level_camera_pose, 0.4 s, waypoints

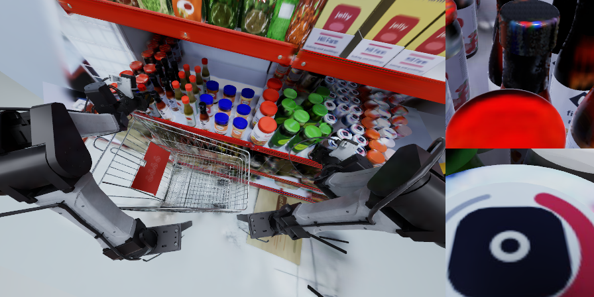R 495 486 264, 42 33 85, 90 -1 -44, 72. L -320 421 482, 27 23 93, 96 -4 -27, 37. Camera 555, 5 89 45, 100 -6 0
R624622316542533585590499456072 L420605371527523593596496473037

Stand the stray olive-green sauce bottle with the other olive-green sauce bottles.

R619622308541535584590501456072 L420595371527519594596499472000
